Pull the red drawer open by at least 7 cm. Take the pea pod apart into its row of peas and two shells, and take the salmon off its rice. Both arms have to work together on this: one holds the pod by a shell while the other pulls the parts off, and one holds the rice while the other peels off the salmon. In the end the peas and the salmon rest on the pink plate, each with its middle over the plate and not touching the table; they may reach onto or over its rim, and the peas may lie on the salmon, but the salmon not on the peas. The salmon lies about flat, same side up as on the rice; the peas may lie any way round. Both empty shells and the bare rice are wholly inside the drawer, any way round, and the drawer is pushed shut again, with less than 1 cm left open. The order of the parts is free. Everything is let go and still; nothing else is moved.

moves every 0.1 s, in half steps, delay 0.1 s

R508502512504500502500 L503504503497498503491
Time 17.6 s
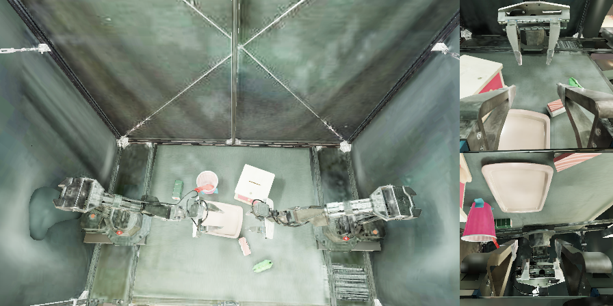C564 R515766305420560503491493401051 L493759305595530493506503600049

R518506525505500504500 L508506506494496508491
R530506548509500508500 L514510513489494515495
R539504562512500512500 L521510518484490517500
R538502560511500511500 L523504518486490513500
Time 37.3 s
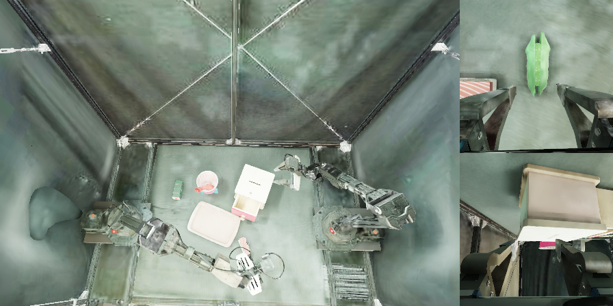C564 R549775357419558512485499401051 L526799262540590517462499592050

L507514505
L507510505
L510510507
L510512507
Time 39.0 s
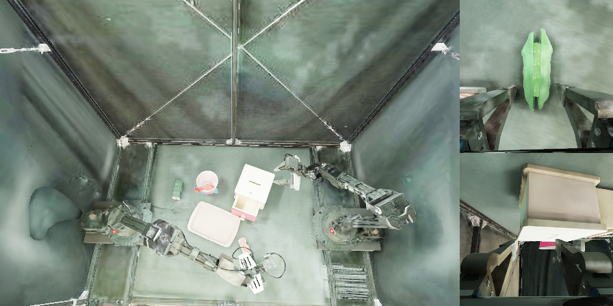C564 R549775357419558512485499401051 L529806263540590517462499592050

hold
hold
hold
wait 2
L498500499500502500468
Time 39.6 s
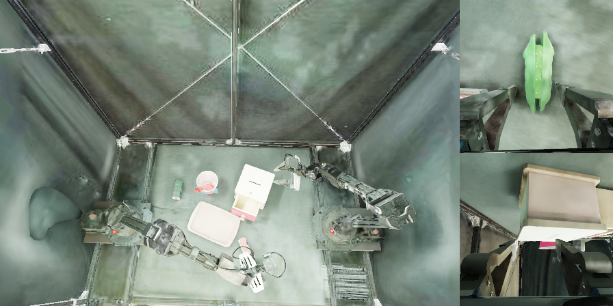C564 R549775357419558512485499401051 L529806263540590517462499592044

L498500499500502500468
L498500499500500500480
L497500501499500502487
L497500501499500502488
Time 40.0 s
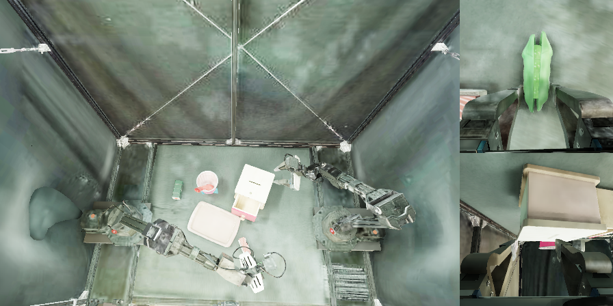C564 R549775357419558512485499401051 L530806263540590517462500593031

L499500502500500500488
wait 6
L499498502
L498496499
L498482499
L499468502
L499440502
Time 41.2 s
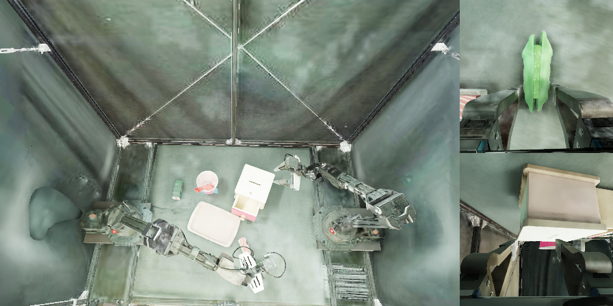C564 R549775357419558512485499401051 L529806263539590517462499592031

L503412497
L509424495498502495490
L506428496498510490490
L503428499499518487490
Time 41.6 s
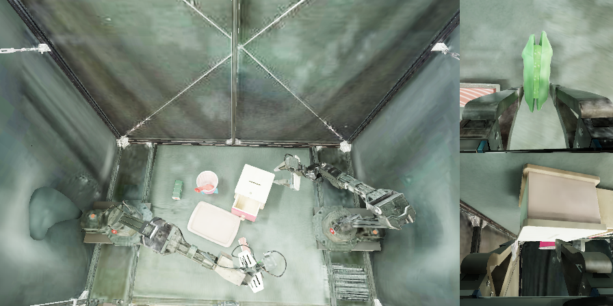C564 R549775357419558512485499401051 L528796264540590516465498594031

L493436506500528480490
L487452510501534477490
R496500489501496503489 L484468513500538474490
R489498480502490505489 L482472512500538474490
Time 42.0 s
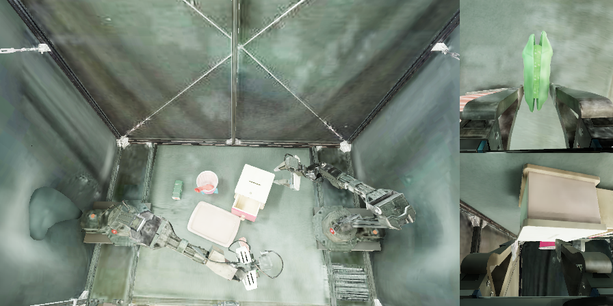C564 R549775357419558511486500401047 L525790266551585509482501598031

R476496455502480510494 L482474512498538473490
R465494435503472512500 L482474512497538472490
R471498446501478509500 L489480506497526481490
R472498444501476509500 L489484506497524481490
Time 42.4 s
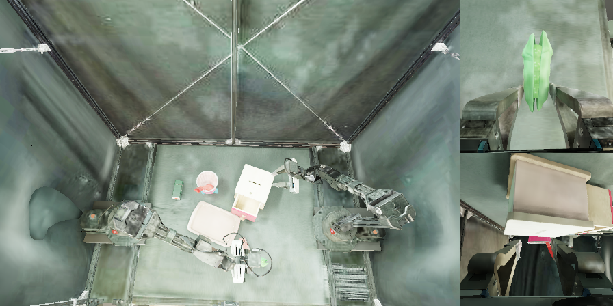C564 R544774350415552503498502400041 L522787268563577496503503600031

R467498436502472512500 L485486504497526481490
R468498436502474512500 L488484503497524481490
R466498431501472513500 L487484505495524481490
R464496428502470516500 L482486506494528478490
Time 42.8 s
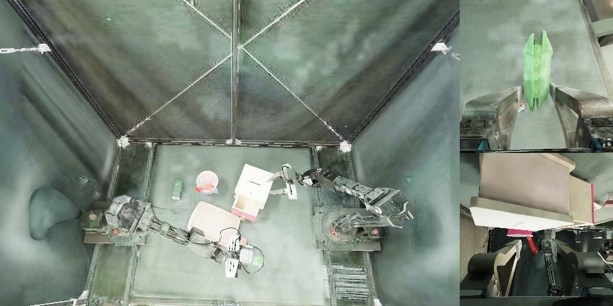C564 R539772341412546491513506401041 L519785270570570486518502598031

R468498436501474513500 L485486504494522482490
R467498434501474513500 L486486507493520482490
R465496429500472515500 L482486507492524479490
R470496437499474513500 L486488503493524482490
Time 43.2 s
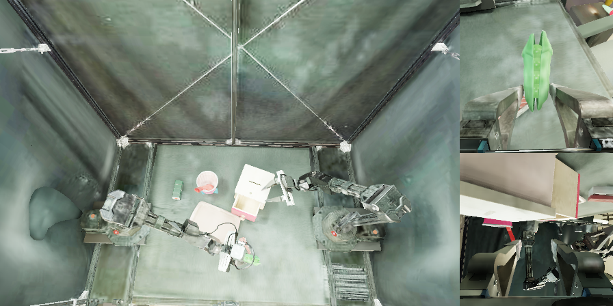C564 R532771328411538476530510405041 L515783272575559472533503594031

R470496433501474513500 L484488506493524480490
R465492430503472519500 L480488507492526477490
R468494438502474516500 L483490504491520481490
R467492436501474518500 L483486508487520479490
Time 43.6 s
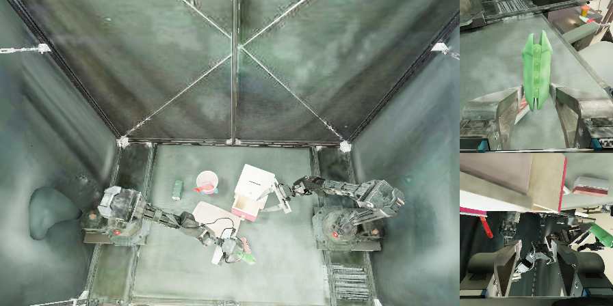C564 R527771318412530463543515411041 L512781273577548459546502589031

R461488433502474520500 L479488508487522479490
R465490439503476519500 L482490507488518482490
R465490435503476519500 L481492509487518479490
R461488433503476523500 L478494506485520478490
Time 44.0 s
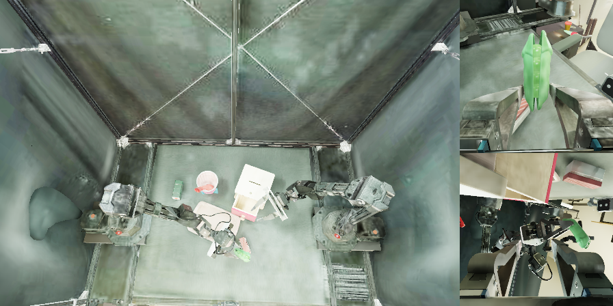C564 R522770309415523453552522417041 L509777275577537448556501583031

R466488437502478520500 L480500507486518483490
R467488436501478522500 L480506511486516483490
R466488437503480523500 L479506508486516483490
R468488438502482520500 L481504509485514485490
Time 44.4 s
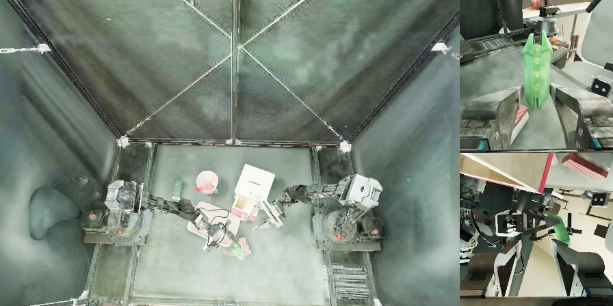C564 R515768297420512441559532426041 L505775277574520436566499576031

R479490458501488513500 L487508505489508491490
R482492466501490513500 L488510503490508493490
R483492469501490513500 L488510502490508493490
R485494465502490512500 L489510504490506493490
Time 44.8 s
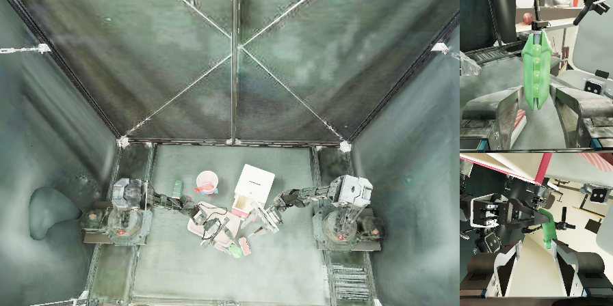C564 R512767292422507438560537429041 L503774278572512431569499572031

R487494468500492511500 L491510505492506494490
R489492476501494509500 L492510503491504496490
R490492478501494509500 L493510501493504497490
R493494482501494507500 L496512500494502498490
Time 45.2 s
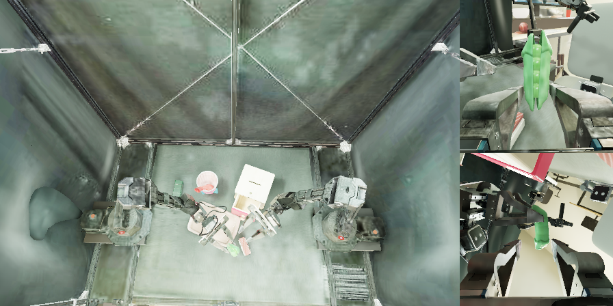C564 R510767288424504435561541432041 L501773279570506429572499570031

R493494482499494506500 L494512504493504495490
R493494482499494506500 L493512506492504494490
R494494482501496507500 L496510505493504497490
R497494486 L499510502
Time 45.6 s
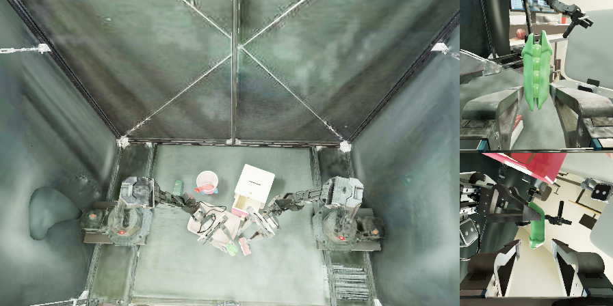C564 R509767286425502434561543433041 L500773279568501427573499568031

R498494490 L502510501
R499496493 L503510499
R499496493 L504510502
R499496493 L504506502
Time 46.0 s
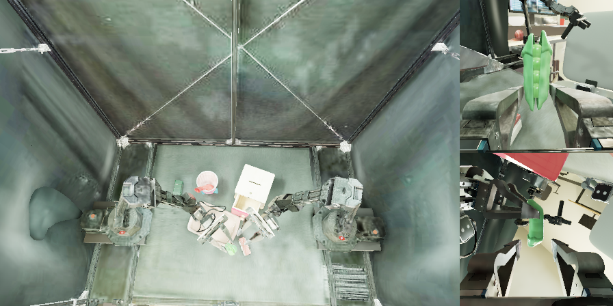C564 R509766286425501433560543433041 L499774279568501426574500568031

R501496494 L504504502
R500498496 L504500502
hold
hold
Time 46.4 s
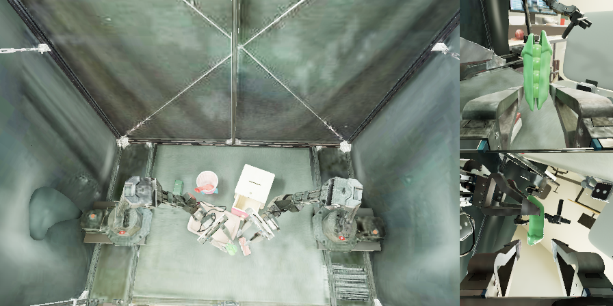C564 R509766285426501433561544434041 L500775280568501426574500568031

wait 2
R496500494
R491498490499500497500
R484494482
R479494478
R483496484
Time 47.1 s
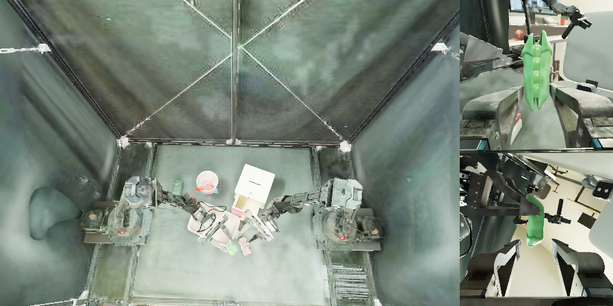C564 R506765282426501433561543434041 L500775280568501426574500568031

R484498487
R483498488
R485500489499502497500
R490500493
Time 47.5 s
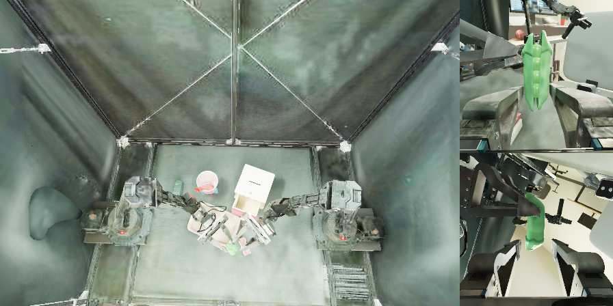C564 R504765279426501433561543434041 L500774280568501427573500568031

R490500493
R488502493
R487502490
R488502493
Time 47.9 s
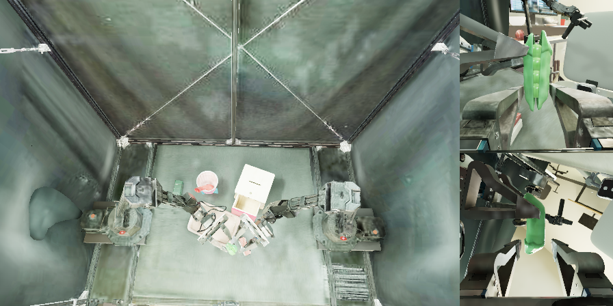C564 R502765278426501433561543433041 L500774280568501427573500568031

R492500494
R494500498
hold
hold
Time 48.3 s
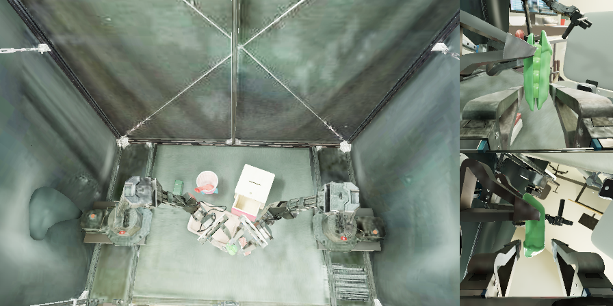C564 R501765277426502433561543433041 L500774280568501427573500568031

hold
hold
R497498503501500498471
R498498504501500498471
R500498500500500500483
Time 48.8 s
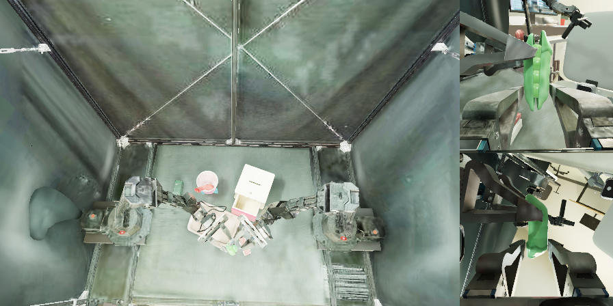C564 R501765277425502434561542433029 L500775280568501426574500568031

R502498501500500500484
R502498501500500500484
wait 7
L500498500500500500514
L500500500500500500513
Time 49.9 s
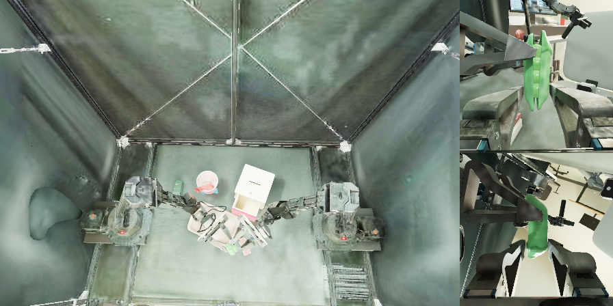C564 R501765277425502433561542433029 L500775280568501426574500568038

L502498501500498500509
hold
hold
hold
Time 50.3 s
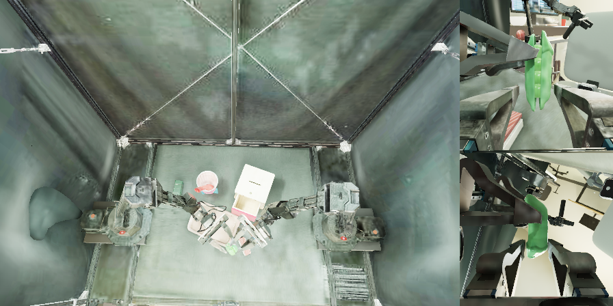C564 R501765277425502433561542433029 L500775280568501427573500568043

hold
L496500498
L487500510
L475500522
R500500500498502499490 L463498536500498500500
R499498502496506498490 L455498544500492500500
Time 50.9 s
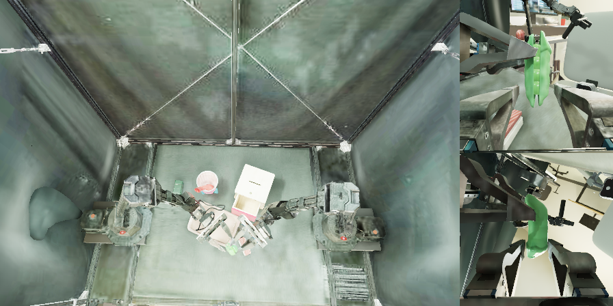C564 R501765277425502434561542433029 L497774283569501427573500569043

R497498501490518498490 L460494527500482500500
R499500497486526496490 L470490509500474500500
R498500495481532494490 L477490492500468500500
R497498497479534493490 L483490484501466503500
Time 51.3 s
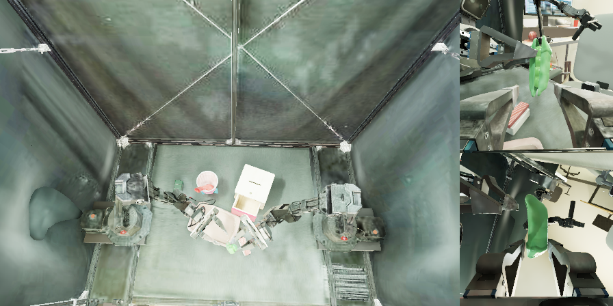C564 R500765278415499447549534420029 L492771287581499441559499581043

R498500499478536491490 L485490478501464503500
R498502499478538491490 L489490480501460503500
R498502499478538491490 L490490483499460502500
R498502499477538492490 L490494483498460504500
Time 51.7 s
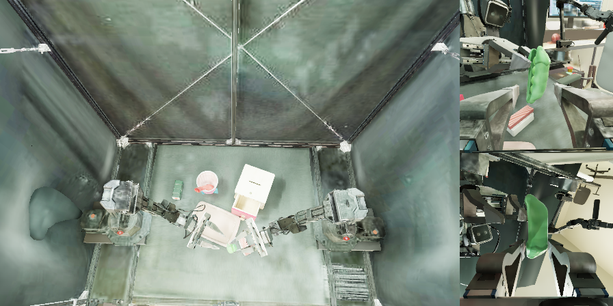C564 R500765279405498469530520407029 L491767283592498462538499593043

R499502502477536492490 L491496485500462504500
R500502500480532491490 L493498486500466504500
R500504500485524494490 L495500491501474503500
R500504500487522494490 L496502494501476503500
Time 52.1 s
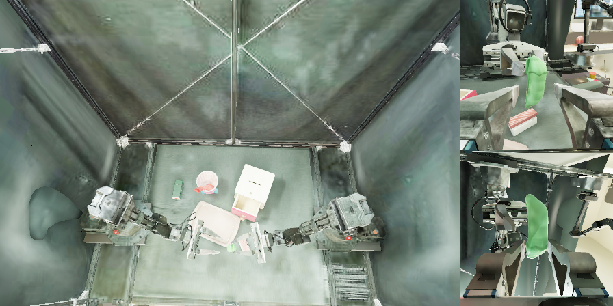C564 R500765279401499486514509401029 L490765281598499479521499598043

R498502499487524494490 L499500493501476503500
R497498497489522495490 L501494487501478503500
R495494491490516498490 L503494484500484500500
R494494493491512501490 L504496486500486500500
